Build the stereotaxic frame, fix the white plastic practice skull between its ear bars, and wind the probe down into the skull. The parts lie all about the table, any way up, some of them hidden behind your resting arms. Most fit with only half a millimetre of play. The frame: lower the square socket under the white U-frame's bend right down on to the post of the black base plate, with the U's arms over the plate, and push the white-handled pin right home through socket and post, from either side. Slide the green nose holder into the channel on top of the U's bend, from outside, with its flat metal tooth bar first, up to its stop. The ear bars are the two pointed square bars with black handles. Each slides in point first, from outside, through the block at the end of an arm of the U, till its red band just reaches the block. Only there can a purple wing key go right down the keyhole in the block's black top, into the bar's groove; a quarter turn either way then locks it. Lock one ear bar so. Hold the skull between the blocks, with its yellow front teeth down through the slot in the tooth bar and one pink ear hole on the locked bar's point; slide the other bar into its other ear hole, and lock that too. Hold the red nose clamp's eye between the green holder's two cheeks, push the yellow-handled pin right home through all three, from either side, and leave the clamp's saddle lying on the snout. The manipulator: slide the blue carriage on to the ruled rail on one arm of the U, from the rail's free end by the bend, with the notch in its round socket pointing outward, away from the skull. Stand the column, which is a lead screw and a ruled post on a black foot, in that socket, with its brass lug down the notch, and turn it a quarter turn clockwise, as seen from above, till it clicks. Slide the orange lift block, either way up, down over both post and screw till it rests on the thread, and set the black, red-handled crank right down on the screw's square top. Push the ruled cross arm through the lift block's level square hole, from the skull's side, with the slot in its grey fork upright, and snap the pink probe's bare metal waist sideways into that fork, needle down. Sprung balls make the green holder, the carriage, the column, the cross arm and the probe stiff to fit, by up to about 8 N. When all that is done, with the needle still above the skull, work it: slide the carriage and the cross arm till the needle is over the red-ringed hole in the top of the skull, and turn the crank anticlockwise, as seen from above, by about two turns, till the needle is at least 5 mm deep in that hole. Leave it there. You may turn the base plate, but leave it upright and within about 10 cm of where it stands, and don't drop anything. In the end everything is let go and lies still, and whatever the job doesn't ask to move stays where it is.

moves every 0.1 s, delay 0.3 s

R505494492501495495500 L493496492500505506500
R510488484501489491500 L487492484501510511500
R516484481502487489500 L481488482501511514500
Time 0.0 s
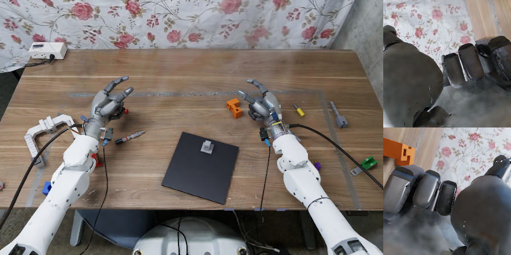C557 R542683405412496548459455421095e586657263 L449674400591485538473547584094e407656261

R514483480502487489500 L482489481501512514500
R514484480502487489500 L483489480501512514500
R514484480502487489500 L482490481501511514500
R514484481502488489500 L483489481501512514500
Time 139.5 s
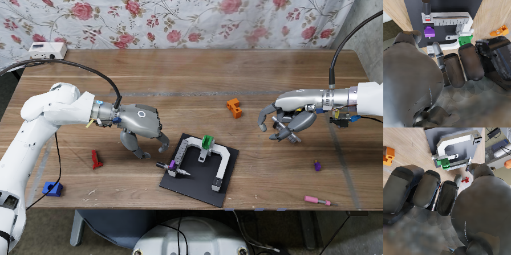C557 R551657348455583466546489412019e623589269 L473680344513599492590492543027e402641284

R521494516493509505500 L520508494508511502500
R521496516495509504500 L521505493507511501500
R517500513496507503500 L509501496503506501500
R512500512496505503500 L502501498
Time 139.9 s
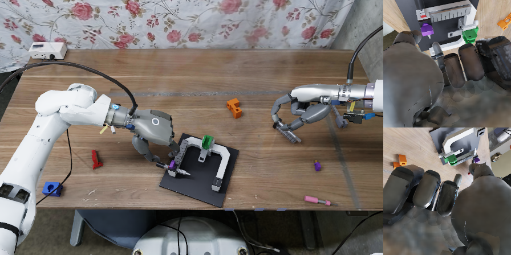C557 R559654355444576466534484407019e623589270 L482684342510599501595490528027e405640287

R510500510496504503500
R509500508497504502500 Le489489501
R508501506498503501500 Le487487501
R506501506498502501500 L497500500
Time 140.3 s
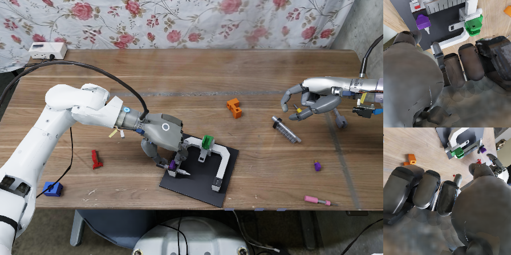C557 R564652361438571467527480406019e622589272 L484684341509600503597490523027e404637290

R505500505498502501500
R505499505498502502500
R505499506498503502500e498496506 Le488487501
R504501504e498495505 Le486484502
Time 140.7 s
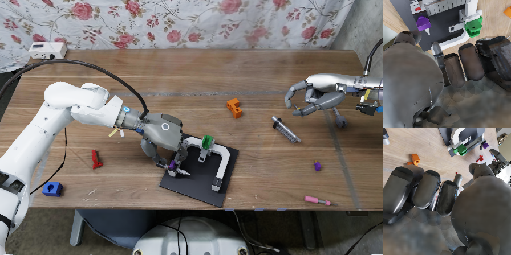C557 R567652363436570468524479405019e622589274 L484684341509600503597491523027e402634290

R503502500
R501502499 L501501498
hold
hold
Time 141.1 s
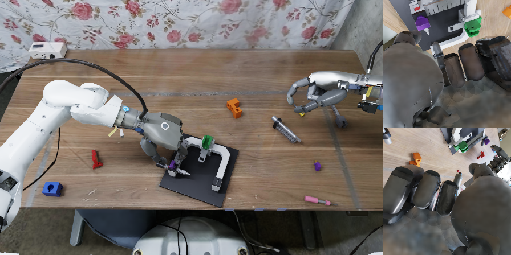C557 R568652365434568468522477405019e621589276 L484684341509600503597491523027e400632291

hold
hold
hold
hold
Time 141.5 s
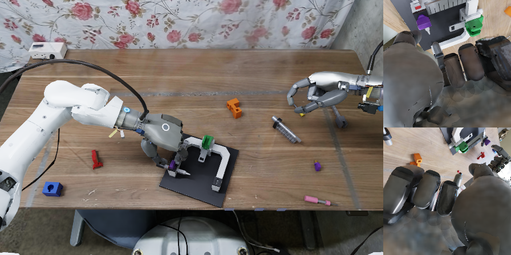C557 R568652365434568468522477405019e621589276 L484684341509600503597490523027e399632291

hold
L498499499505504499500
L497499498510509499500
L500495496511512498500
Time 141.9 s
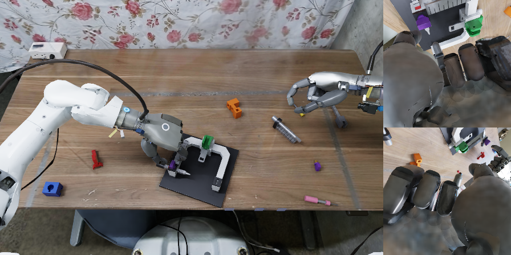C557 R568652365434568468522477405019e621589276 L484684341509600503597490523027e399631291

L501493496510513498500e492485505
L499494496509514499500e490479508
L499497495508515499500
L500498494507516499500
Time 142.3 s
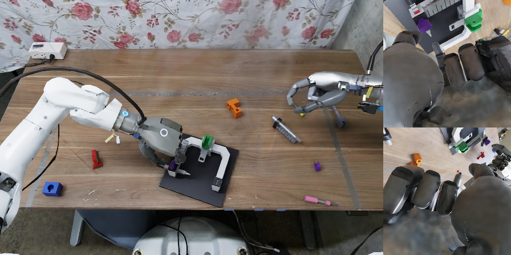C557 R568652365434568468522477405019e621589276 L483684340512598516599487507027e399631291

L500497494505516499500
L500496494503516500500e498473516
L500498495502516501500e500468518
L498501496501510502500
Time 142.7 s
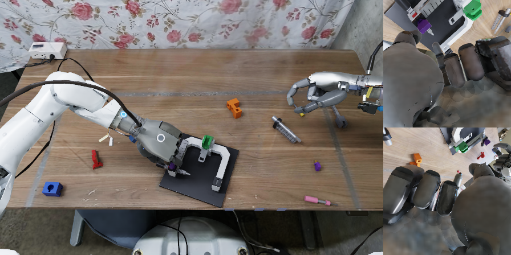C557 R568652365434568468522477405019e621589276 L482683339517596524598487484027e397624295

L498503496499503501500
L499502498
hold
hold
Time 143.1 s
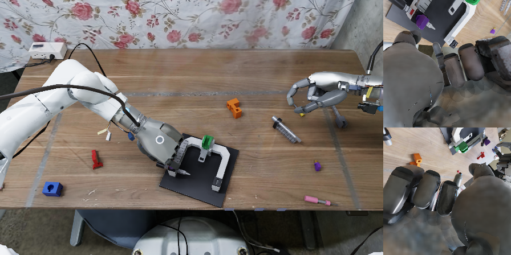C557 R568652365434568468522477405019e621589276 L482682338520595523595488470027e397616299

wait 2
L503511503
L504519506
L504518502
L504514501e503491507
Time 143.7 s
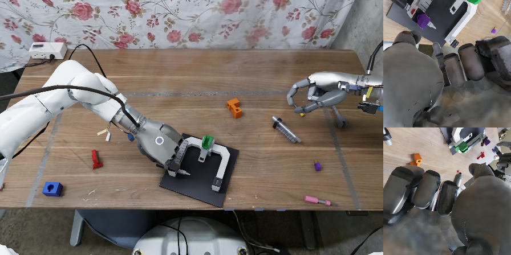C557 R568652365434568468522477405019e621589276 L482683339520595524595488470027e398616299

L504513502500501500500e503488508
L499515503
L499511500
L502507500
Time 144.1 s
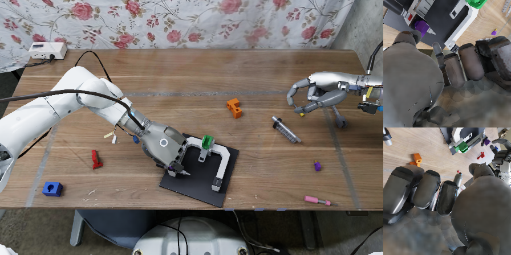C557 R568652365434568468522477405019e621589276 L484689341520595523594487470027e399616301

L502507501e503492505
L502508500e503491506
L498509501
L499510500
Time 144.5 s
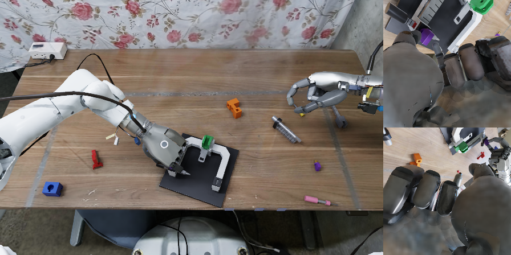C557 R568652365434568468522477405020e621589276 L485692341521595523594487470027e400615302

L501505500
L501502499
Le502496503
L501501499499501500472e502496503
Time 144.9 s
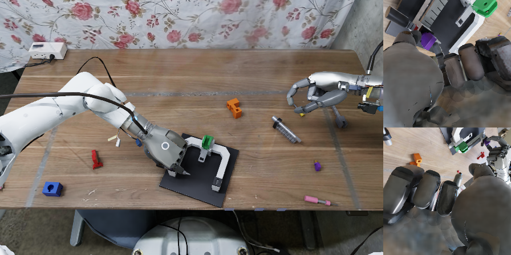C557 R568652365434568468522477405020e621589276 L484695342519595523595488470027e401613303

L499501500500501501472
L500500500500500500495
L501500500500500500495
L500500500500500500495
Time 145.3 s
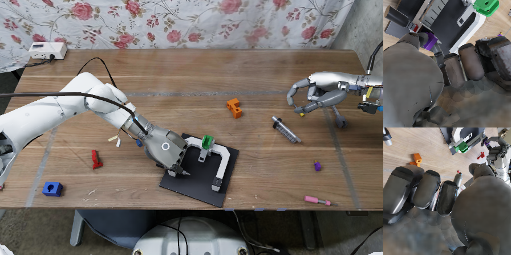C557 R568652365434568468522477405020e621589276 L484695341520595522594488469008e401613304

hold
hold
hold
hold
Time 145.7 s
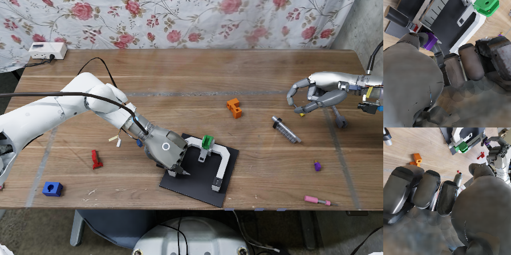C557 R568652365434568468522477405020e621589276 L484695341519595523594488469008e401613303

L500500500500492500495
L500501500500483500495
L500501500500481499495
L500501500500481499495
L500500500500481500495
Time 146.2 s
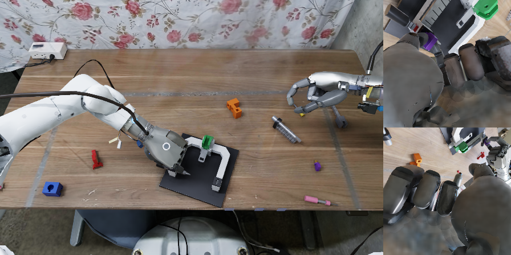C557 R568652365434568468522477405020e621589276 L484695341516596524597488481008e398614300

L500501500501481500495
L500501500501481500495
L500501499501480500495
L500501499500481500495
